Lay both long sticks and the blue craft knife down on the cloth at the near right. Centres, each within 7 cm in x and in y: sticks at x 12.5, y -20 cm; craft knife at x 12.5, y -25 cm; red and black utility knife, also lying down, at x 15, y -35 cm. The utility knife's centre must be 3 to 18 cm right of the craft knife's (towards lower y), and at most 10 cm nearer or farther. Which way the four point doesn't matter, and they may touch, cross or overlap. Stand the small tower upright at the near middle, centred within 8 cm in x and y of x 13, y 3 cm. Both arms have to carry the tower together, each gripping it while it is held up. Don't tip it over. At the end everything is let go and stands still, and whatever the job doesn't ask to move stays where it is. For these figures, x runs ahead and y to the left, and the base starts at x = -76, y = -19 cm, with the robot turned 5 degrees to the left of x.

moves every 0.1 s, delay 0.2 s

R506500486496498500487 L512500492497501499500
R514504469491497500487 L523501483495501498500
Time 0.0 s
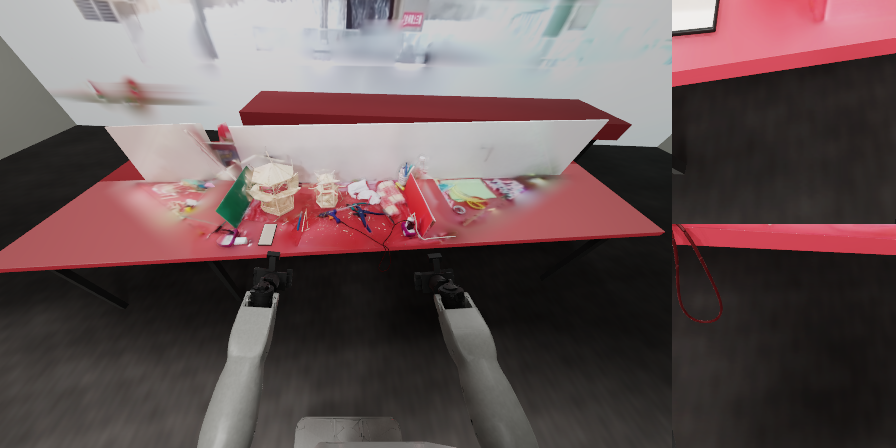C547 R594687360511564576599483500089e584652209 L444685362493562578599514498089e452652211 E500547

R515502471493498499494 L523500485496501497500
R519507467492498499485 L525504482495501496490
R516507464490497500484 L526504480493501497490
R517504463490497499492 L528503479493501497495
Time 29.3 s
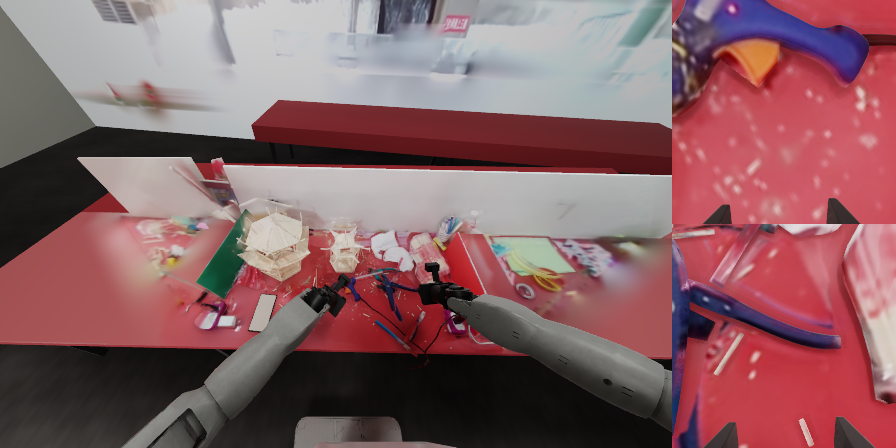C546 R583693348493583556599500512038e651608240 L499709346531586541579501438037e423645235 E500547

L479506504498482499500
L480506504498482498500e519509487
L479506505498482499500e517507490
L477505508499482500505
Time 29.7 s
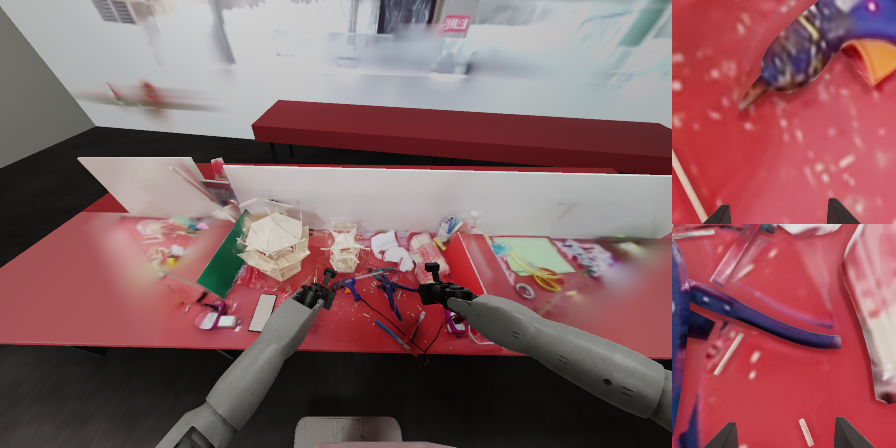C546 R583693348493583556599500512038e651608240 L488708351520585548592500462037e430649229 E500547

L474505509499481500505
L482508508499481499500
L489512507498483498500e523505502
L499511502498490498500e507502505
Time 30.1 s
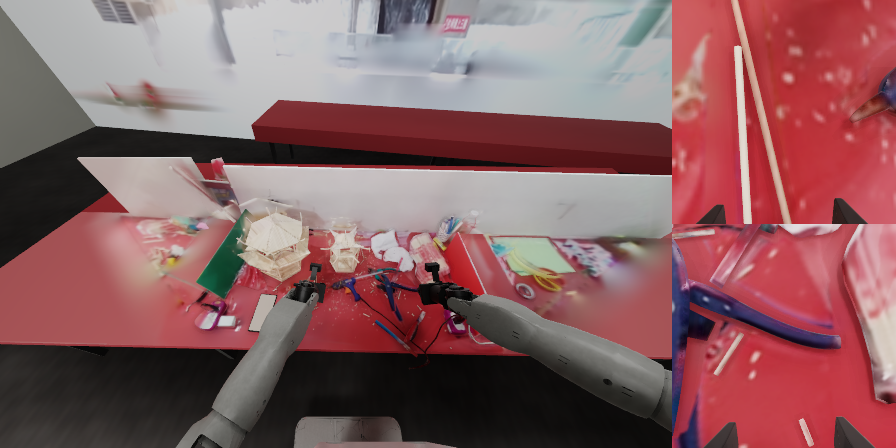C546 R583693348493583556599500512038e651608240 L475709357504586552599502488041e438651227 E500547

L501510505
L493509511
L490509513
L494508509e487497513
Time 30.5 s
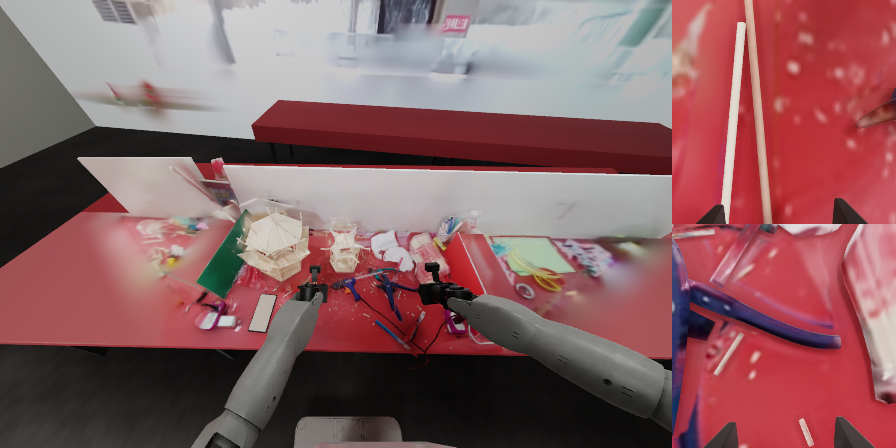C546 R583693348493583556599500512038e651608240 L478714357503587549600499497041e442652228 E500547

L497508506e485496511
L495507506
L491505508
L494505507
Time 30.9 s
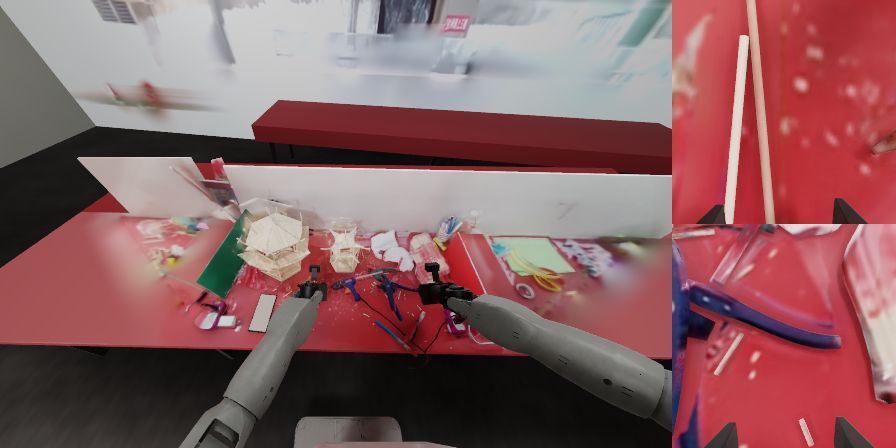C546 R583693348493583556599500512038e651608240 L478717359503587550600499496041e440650232 E500547

L497506506e490497509
L497504504e490497507
L495501503
L494500503
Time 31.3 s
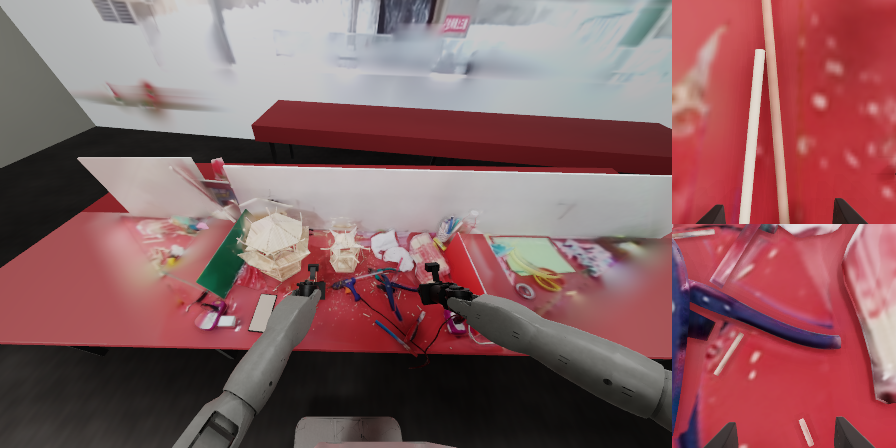C546 R583693348493583556599500512038e651608240 L478719360503587549600498496041e438650234 E500547

L496500502
L497500501
L498500501
hold
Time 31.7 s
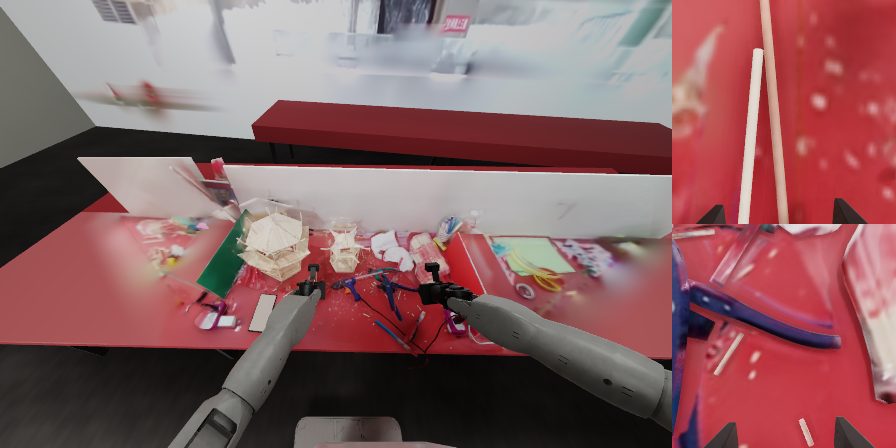C546 R583693348493583556599500512038e651608240 L477719361503587550600499496041e437649235 E500547

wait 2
L498504501
L498507502
L498506502
L499506502e490497506
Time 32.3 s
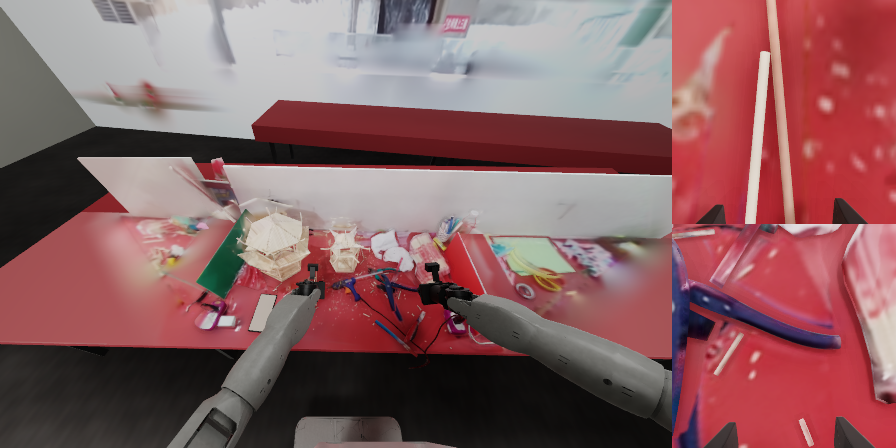C546 R583693348493583556599500512038e651608240 L475720362502587550600500497041e437649236 E500547

L500507502e489497507
L496506502
L495505502
L499507501
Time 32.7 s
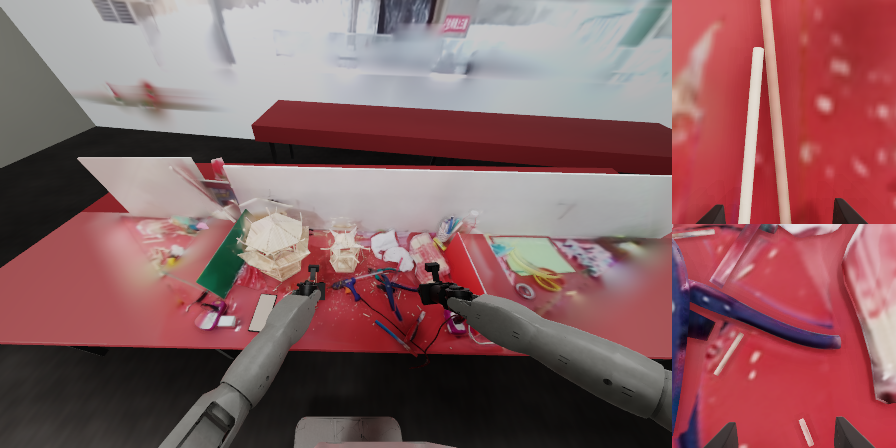C546 R583693348493583556599500512038e651608240 L475722362502587550600499496041e435648238 E500547

L501507500
L502505500e493498504
L503504500e492498504
L500504501
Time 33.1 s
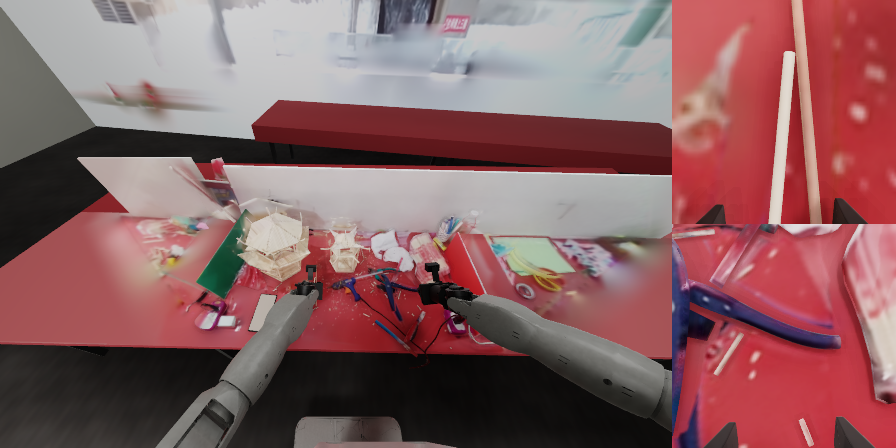C546 R583693348493583556599500512038e651608240 L475724363502587550600499497041e434648239 E500547

L496505502
L499505500
L500505500
L501507499
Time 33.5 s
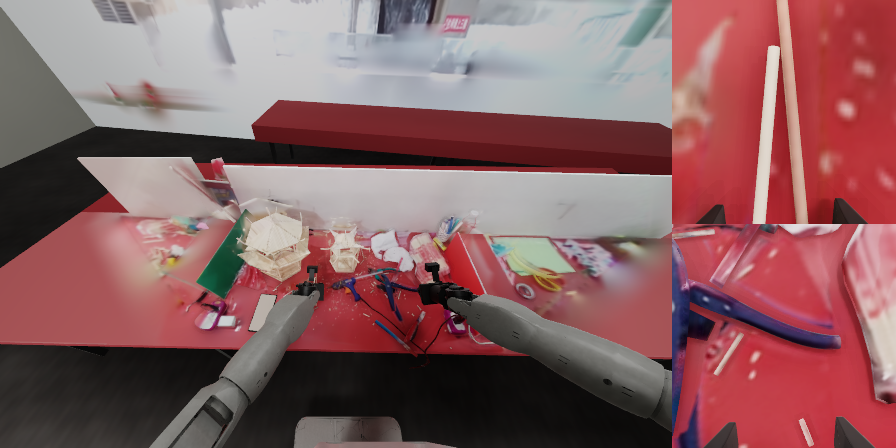C546 R583693348493583556599500512038e651608240 L475725363502587550600500497041e433647240 E500547

L501508499e495499503
L500500500
L500500500
hold
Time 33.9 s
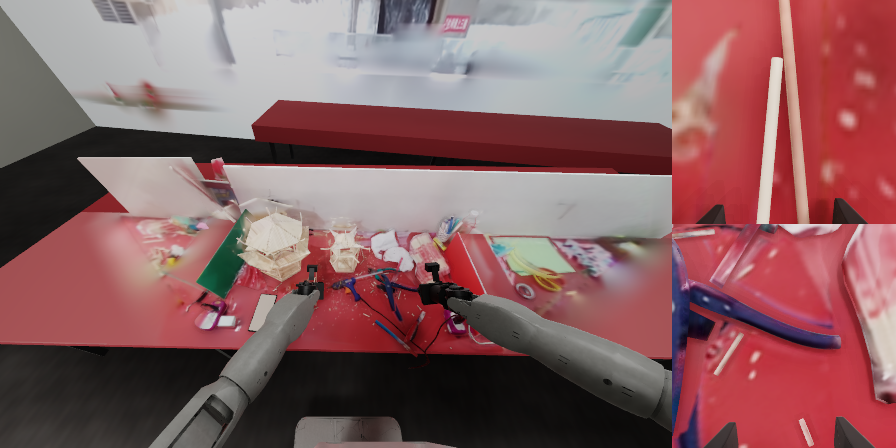C546 R583693348493583556599500512038e651608240 L475724364502586551600500497041e433647240 E500547

L503501498
L502503498500500499494
L502505498500500500494
L502504498500500500461
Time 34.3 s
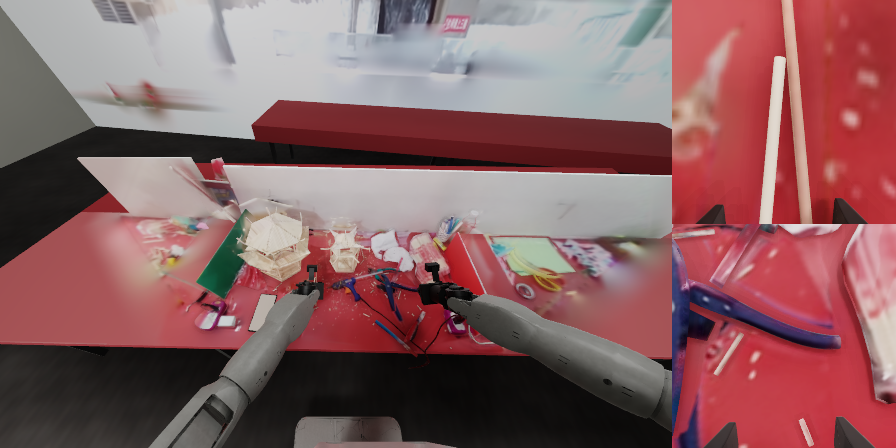C546 R583693348493583556599500512038e651608240 L474724363502587550600500497039e433647240 E500547

L502502499500500499464
L501503499500500499480
L502502499
L502503499
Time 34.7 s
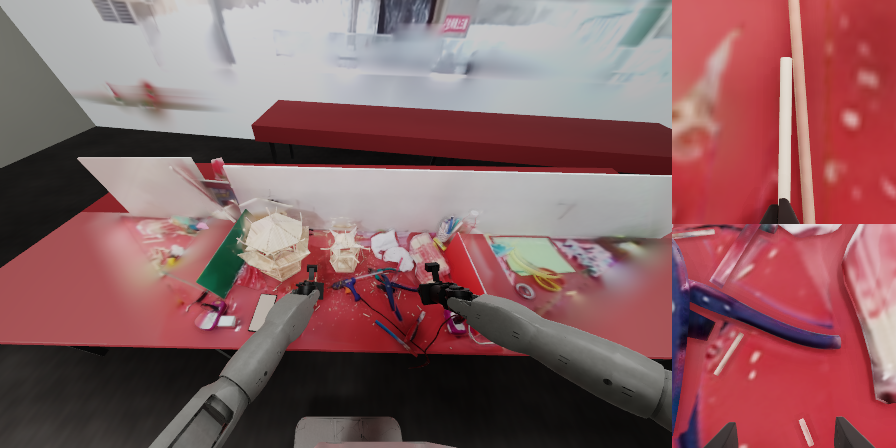C546 R583693348493583556599500512038e651608240 L474724364501586550600500497000e433647240 E500547

L501502499
L500498499
L500496498
L501490497
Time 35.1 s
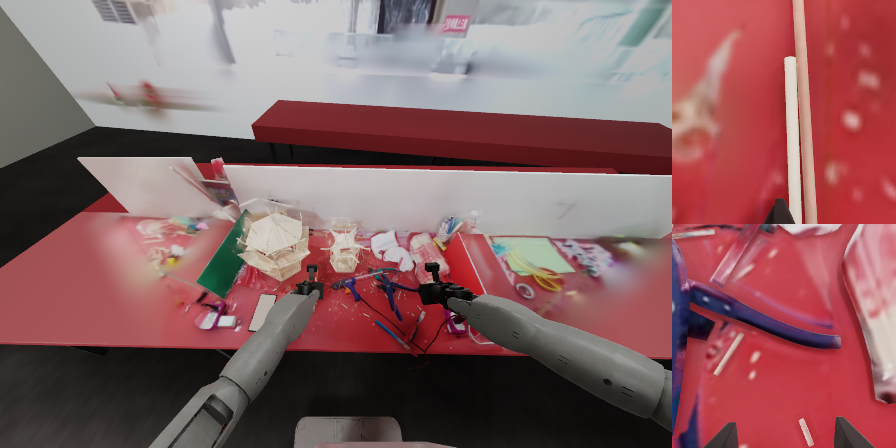C546 R583693348493583556599500512038e651608240 L474724364502586550600500497000e433647240 E500547

L501485494e488497497
L501482491e484497494
L496479490
L496479488
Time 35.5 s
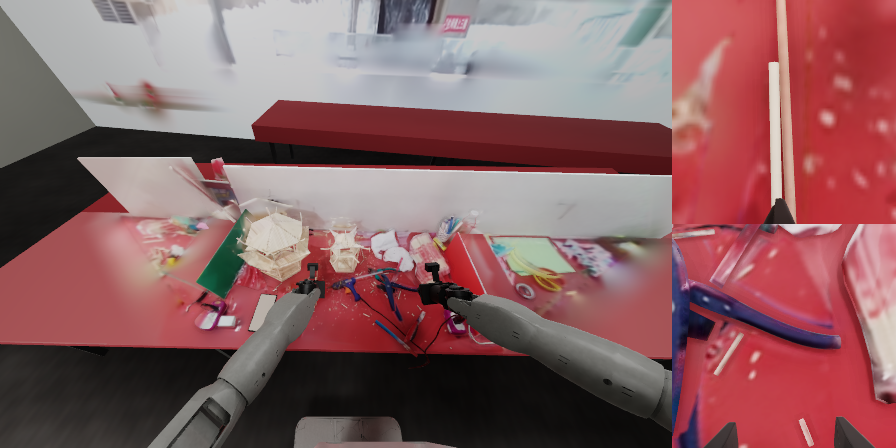C546 R583693348493583556599500512038e651608240 L477719362503586550600498497000e431647238 E500547

L499481484
L501491487
L501500492e492498498
L499502497e494497502
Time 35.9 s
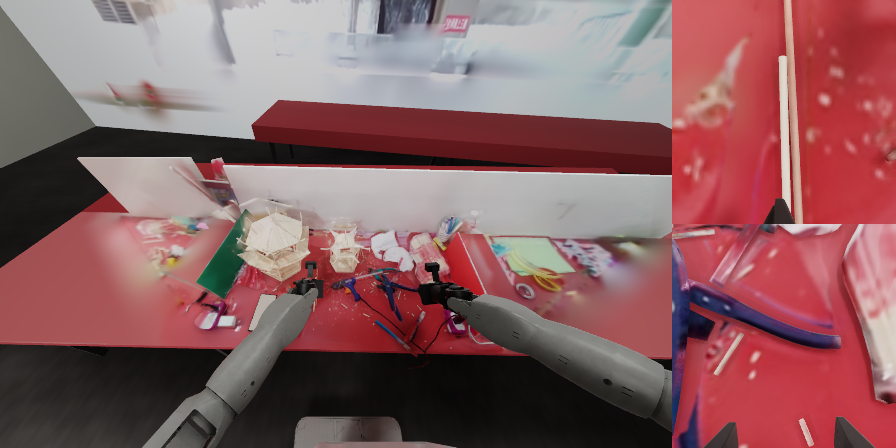C546 R583693348493583556599500512038e651608240 L476710358503586551600499497000e427646235 E500547

L497501500
L497499503
L499499502
hold
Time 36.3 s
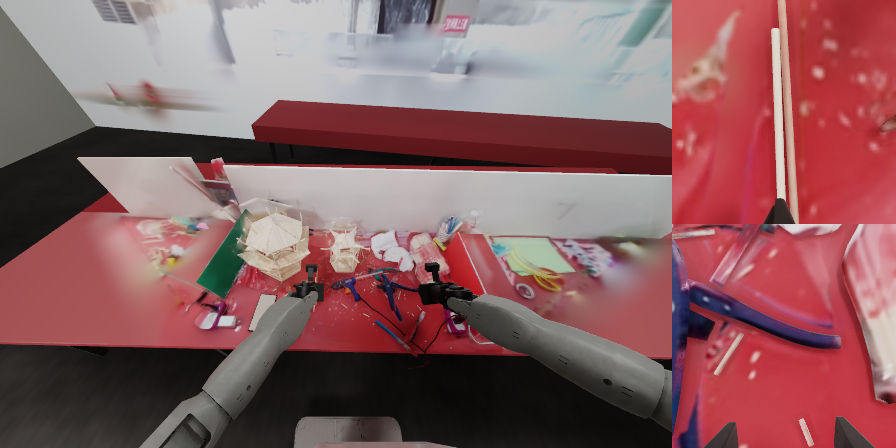C546 R583693348493583556599500512038e651608240 L476711356503587550600498497000e425646234 E500547

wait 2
L501507504500499501516
L502512507500498501516
L501513509500498501513
L506508504e500499509
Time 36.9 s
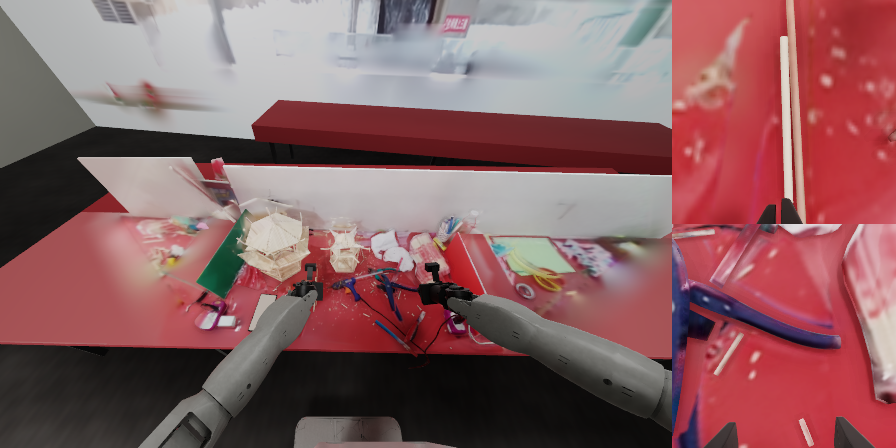C546 R583693348493583556599500512038e651608240 L473713358500587550600501499014e425646235 E500547

L506507503500500499517e498498509
L501507504500499499517
L497508506500498500510
L499508505
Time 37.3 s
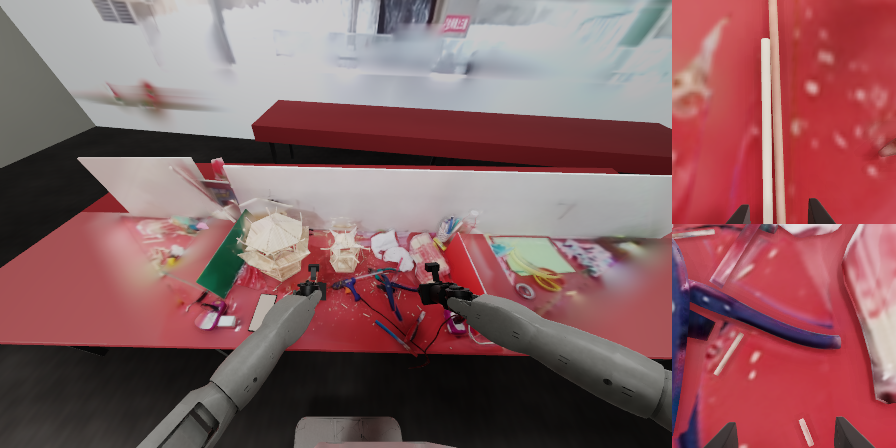C546 R583693348493583556599500512038e651608240 L477716359501587550600499499031e427646238 E500547

L501507504
L502506504500499500500
L504505503e499499506
L504503500e497499505
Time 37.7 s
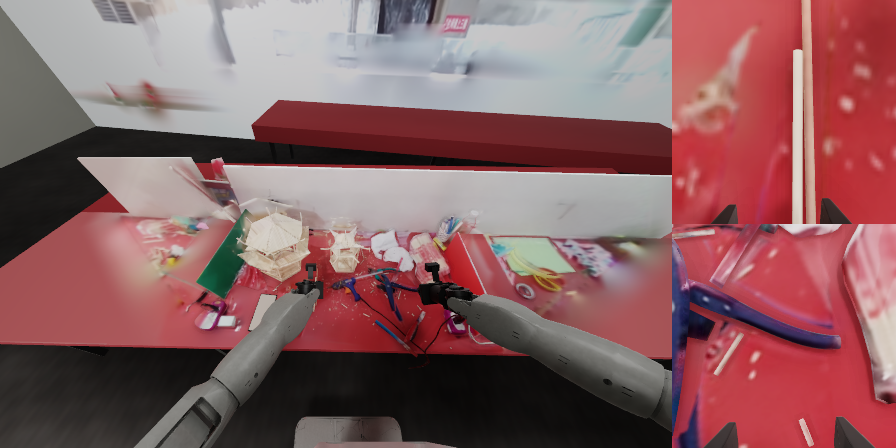C546 R583693348493583556599500512038e651608240 L474718361499587550600501501032e427645240 E500547

L501501501
L498501501
L498501501
L498501500
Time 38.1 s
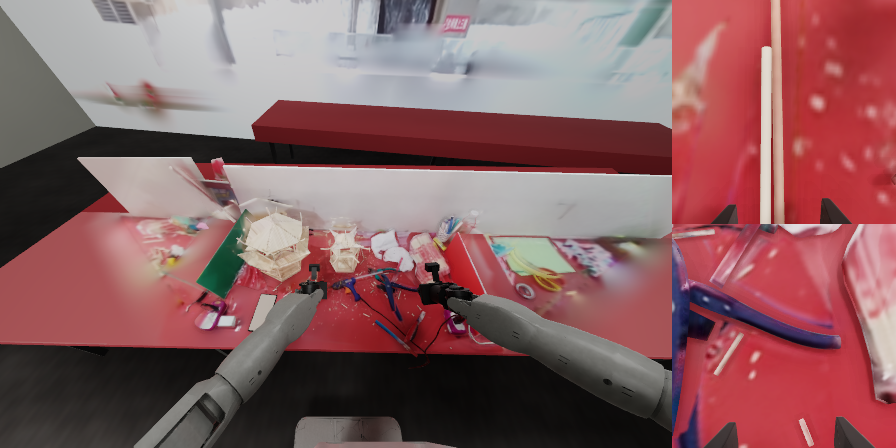C546 R583693348493583556599500512038e651608240 L478719361500587550600500500032e428645241 E500547

hold
hold
hold
hold
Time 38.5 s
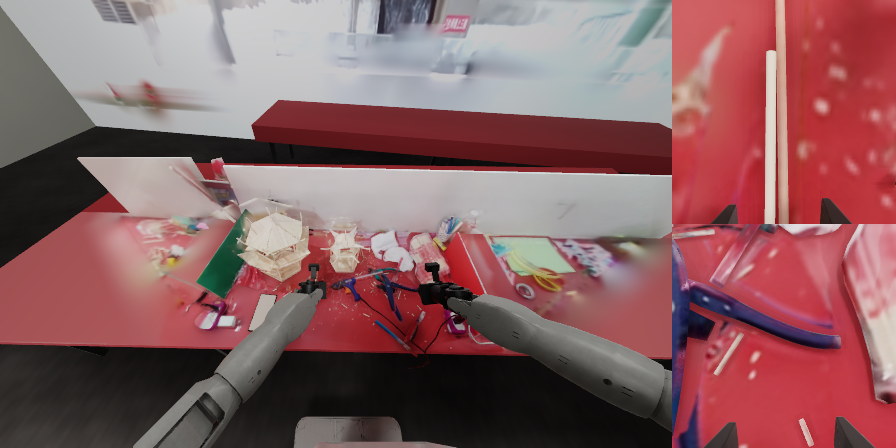C546 R583693348493583556599500512038e651608240 L477719361500587550600500501032e428645242 E500547

hold
L500504500
L500507501
L500507501
L501506502
L502506503
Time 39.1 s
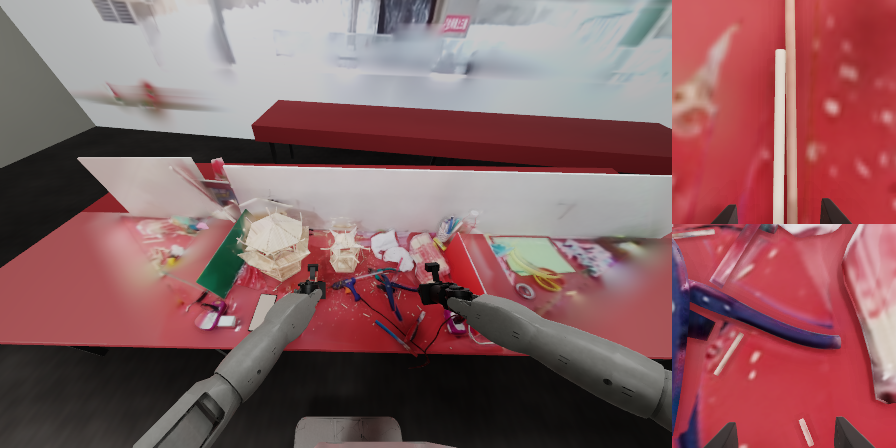C546 R583693348493583556599500512038e651608240 L475721362499587550600500502032e428645242 E500547

L502506502
L501506501
L502507501e498499505
L502506501e498499505
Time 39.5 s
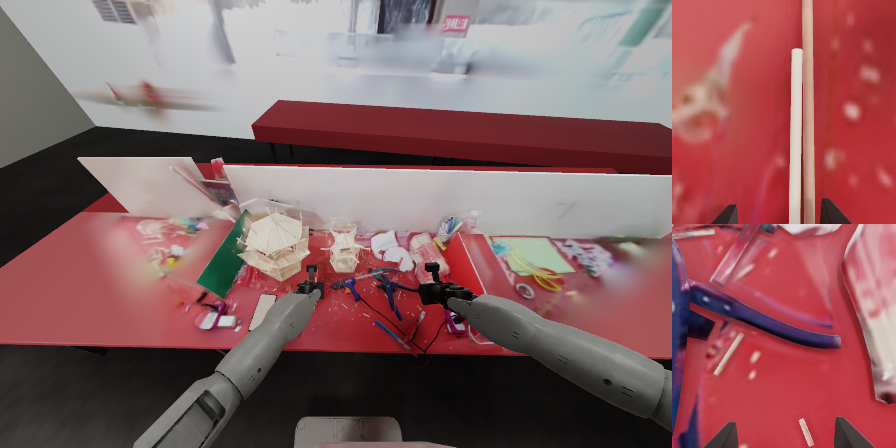C546 R583693348493583556599500512038e651608240 L474723362499587550600500502032e428645243 E500547

L501504502
L500503502
L501504502
L502505501
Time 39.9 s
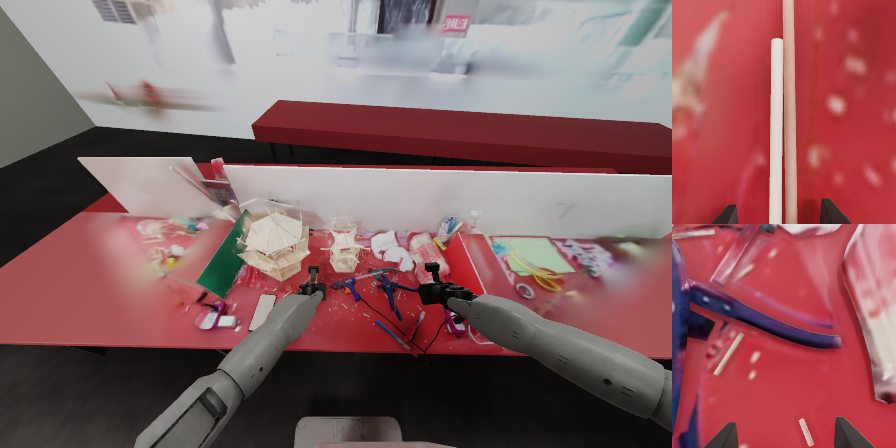C546 R583693348493583556599500512038e651608240 L476725362499587550600500501032e428645244 E500547

L501505501
L499506501
L500500500
hold
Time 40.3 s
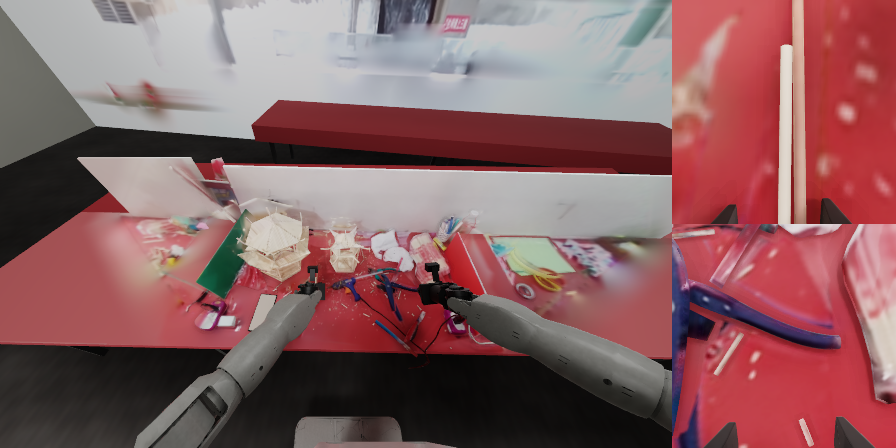C546 R583693348493583556599500512038e651608240 L475725363499587550600500502032e428644244 E500547

hold
L501502499
L501503499500500500486
L501504500500500500486
L501503500500500500482
L500503500500500500490
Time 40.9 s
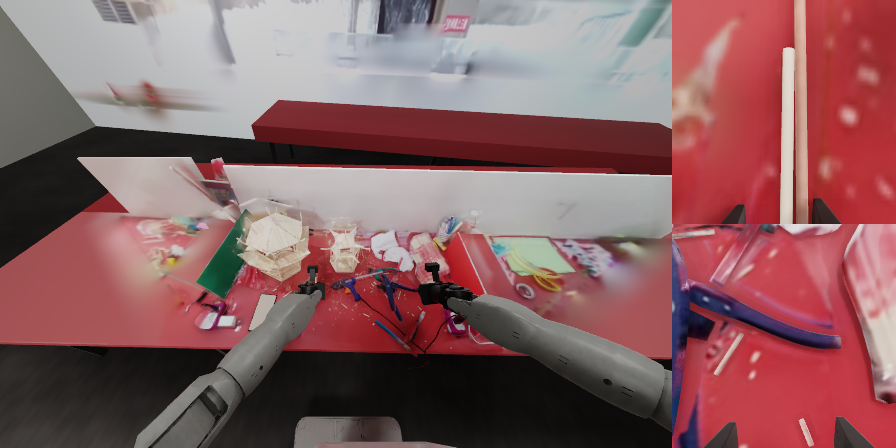C546 R583693348493583556599500512038e651608240 L475725363499587550600500502017e428644244 E500547

L501503499
L502503500
L502503500
L502503499
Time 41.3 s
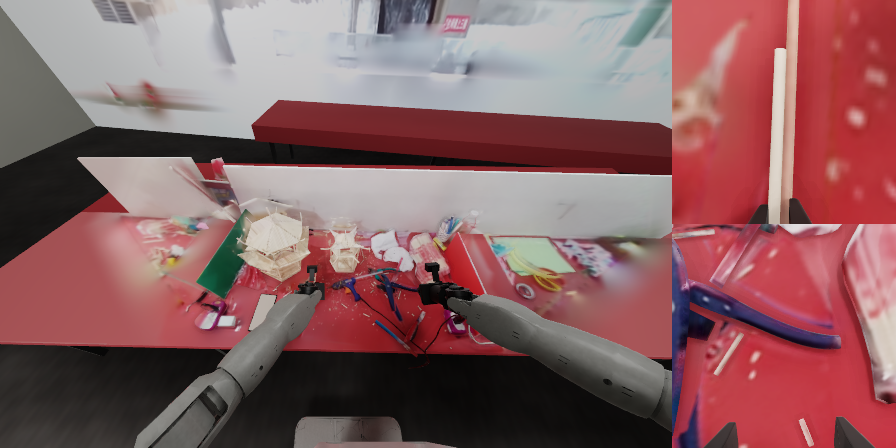C546 R583693348493583556599500512038e651608240 L475725363498586550600501502008e428644244 E500547

L502503499500500499492
L501503499500500499492
L501502500500500499493
L502502501
L501502501
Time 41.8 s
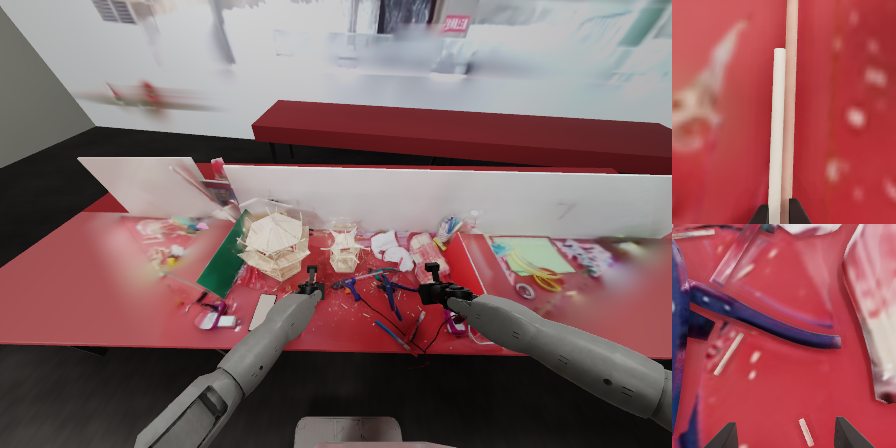C546 R583693348493583556599500512038e651608240 L475725363498586550600501502008e428644244 E500547

L501502500
L501503499
L501503499
L501502500
L501502500
L501502500
L501502500
L501502500
L501500499
L501497499
L501490497
L500485495
L500480492
L498480488
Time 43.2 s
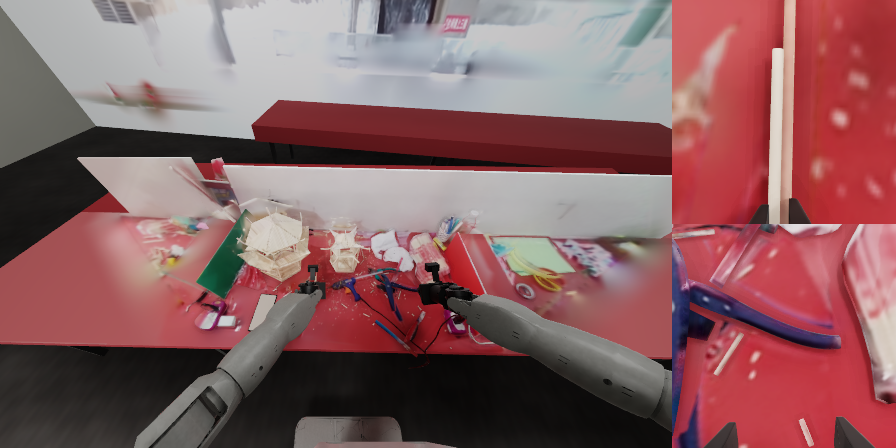C546 R583693348493583556599500512038e651608240 L477721363500586551600499502008e427645243 E500547

L496481485
L498481484
L500490488
L499498494
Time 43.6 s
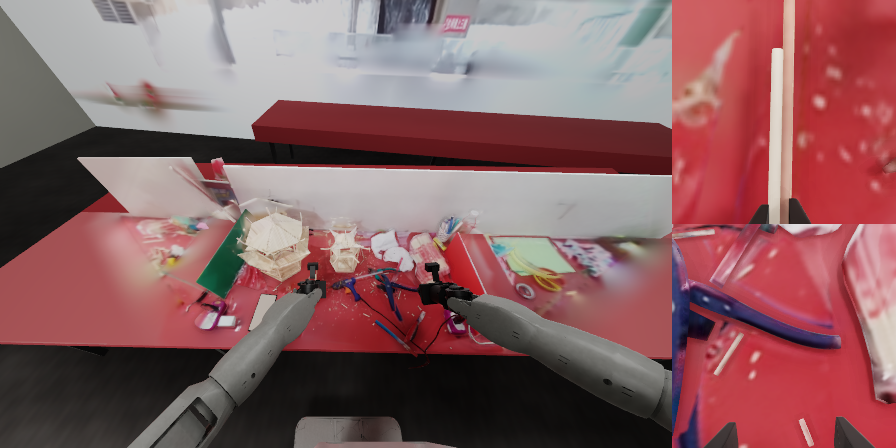C546 R583693348493583556599500512038e651608240 L477712359500586551600499502008e425645239 E500547

L498502498
L498502498
L499501499
hold
hold
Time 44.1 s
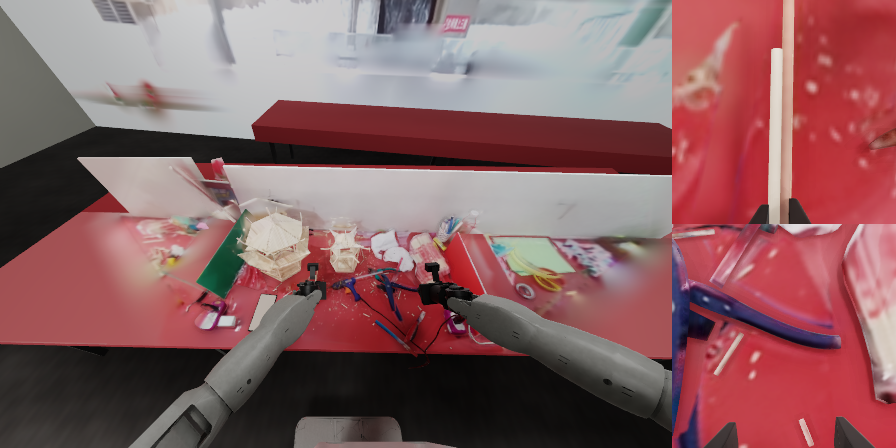C546 R583693348493583556599500512038e651608240 L477711357500586551600499502008e423645238 E500547

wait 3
L505500494500507500493
L510499488500513500493
L513497483500517500493
L514495484501518501493
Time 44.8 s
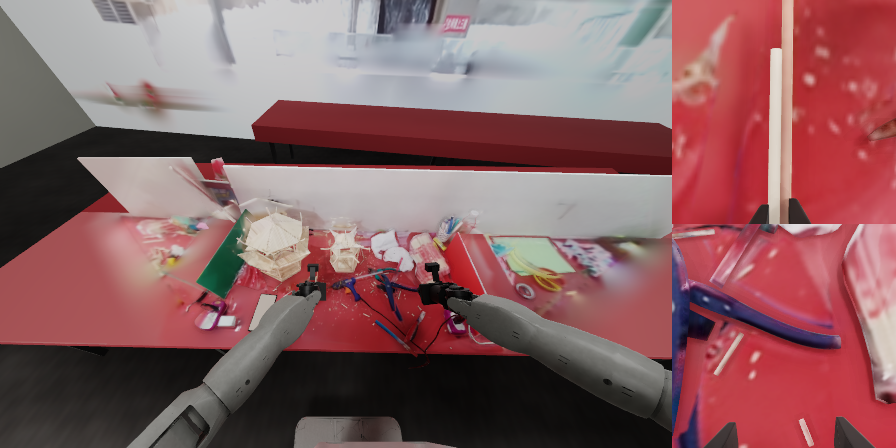C546 R583693348493583556599500512038e651608240 L479712354505587550600498493008e420643237 E500547

L516495485501520501493e470483511
L516494488501520500493e471481517
L514492493502519500493
L513492496503518501493
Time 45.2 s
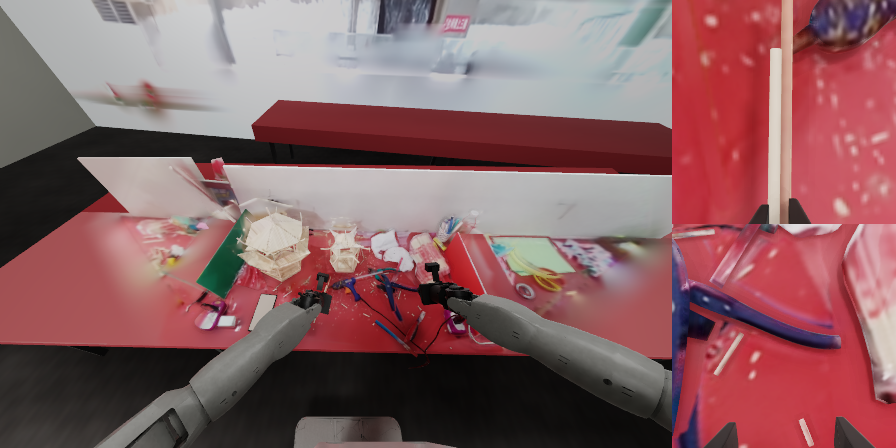C546 R583693348493583556599500512038e651608240 L488713343519587545594497465008e411639239 E500547

L519495493502519501493
L523497491501520500493e488484525
L522497493501520500493e489483527
L521493498502519500493
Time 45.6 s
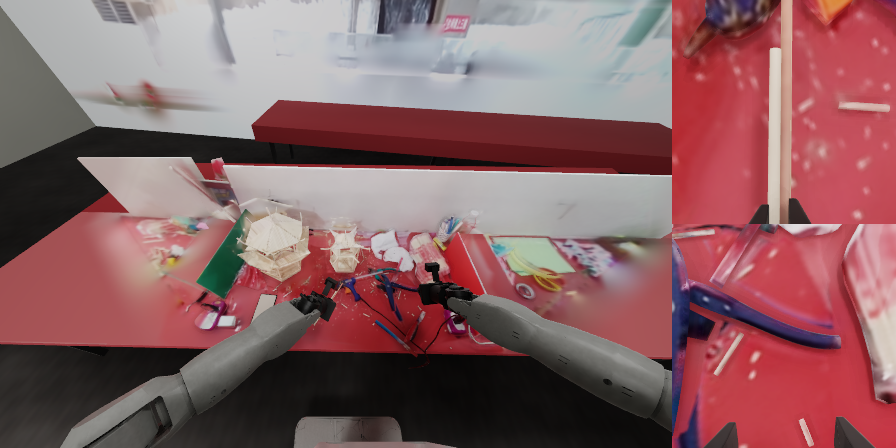C546 R583693348493583556599500512038e651608240 L494713338530587539581498442008e404633245 E500547

L521491501503518500493
L521495498502519500493
L523497494501520500493
L523497495502519500493
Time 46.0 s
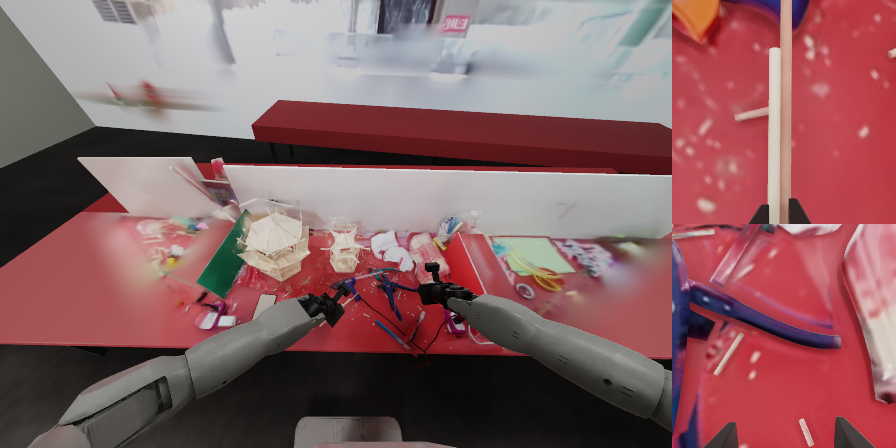C546 R583693348493583556599500512038e651608240 L504711334540587529561498421008e402627254 E500547

L523496497502519500493
L524496496502519499493
L527495495502520499493
L528496494501520499493
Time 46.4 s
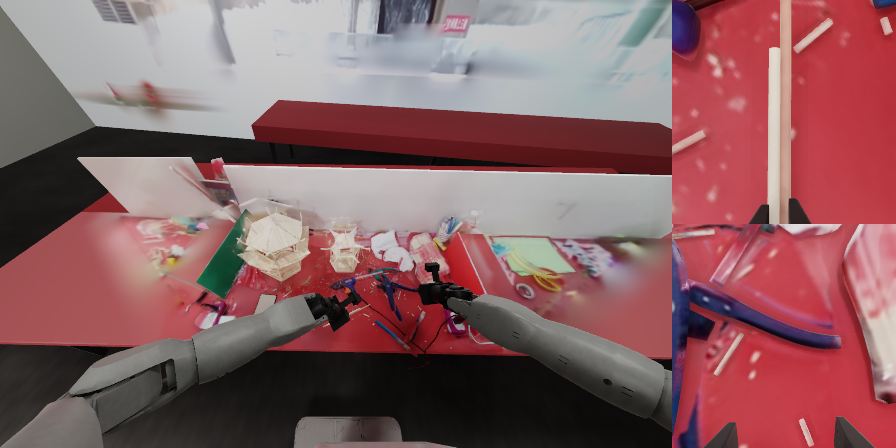C546 R583693348493583556599500512038e651608240 L511712329546587518538499408008e403623263 E500547

L527496494501520499493
L527496496502519499493
L527496494502520499493
L527497493501520499493
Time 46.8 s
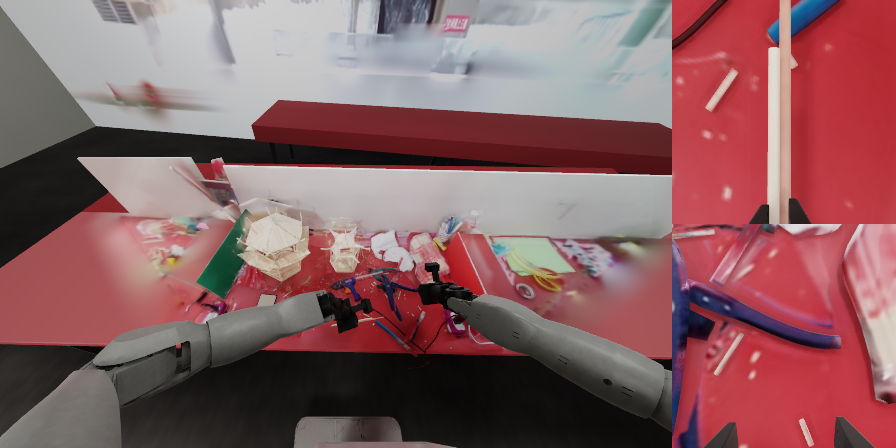C546 R583693348493583556599500512038e651608240 L521712323550587504511498401008e408620271 E500547

L528497492501520499493
L528497494502520499493
L528497493502520500493e525505512
L527497492501520500493e526508508
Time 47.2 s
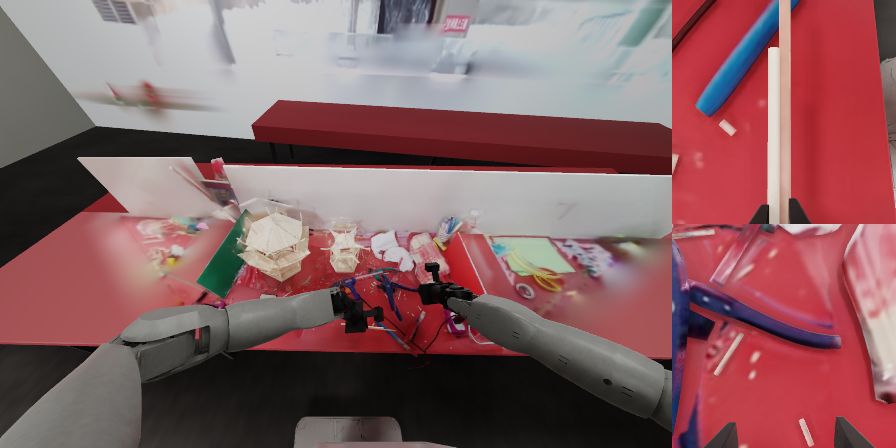C546 R583693348493583556599500512038e651608240 L530712318550586490483499401008e415619279 E500547

L527499490500519499493
L524505484499521499493
L522506488500519500493
L521504495501517500493e528511502
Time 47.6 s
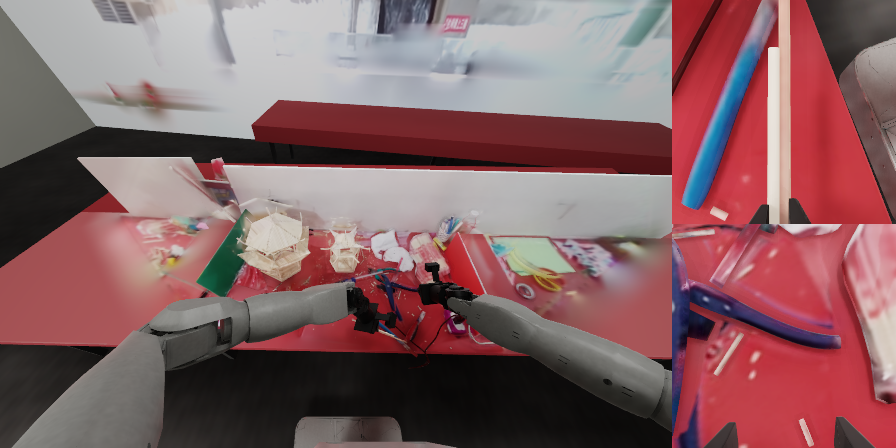C546 R583693348493583556599500512038e651608240 L538713313545586477456498410008e425620283 E500547

L516508501502510499493e522517492
L511515499501503498493
L502524486
L500520489
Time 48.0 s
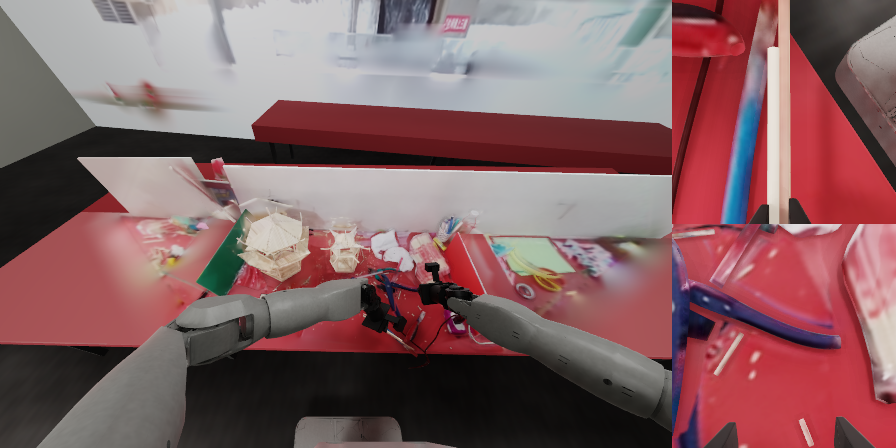C546 R583693348493583556599500512038e651608240 L547713314543586473444502417008e433622284 E500547

L500513499e507512490
L502509501e507512489
L502508499
L502511493
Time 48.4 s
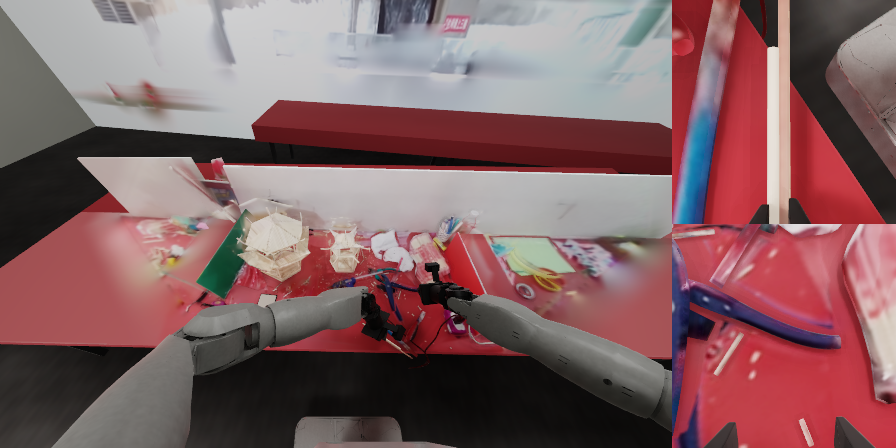C546 R583693348493583556599500512038e651608240 L544719314542587473444502417008e435626281 E500547

L502510494
L502508497
L501504499500501500514
L502502499500501500513
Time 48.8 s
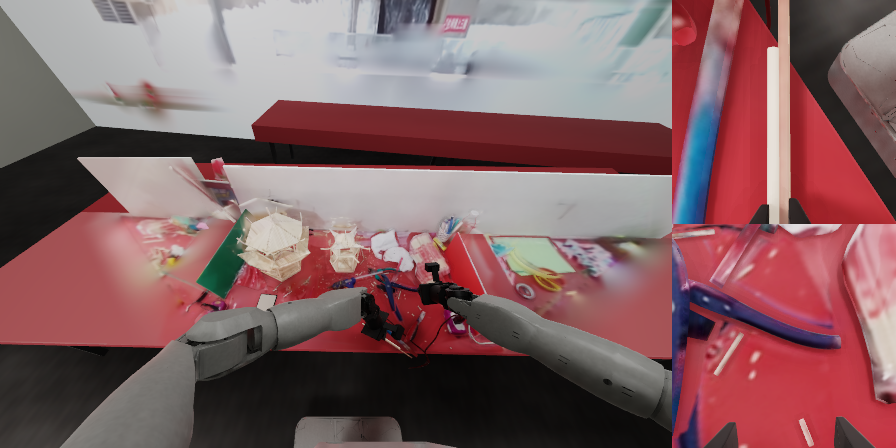C546 R583693348493583556599500512038e651608240 L545722313542586472444500417008e437628280 E500547

L502502498500501500511
L501502498e502504496
L501501498
L501502497
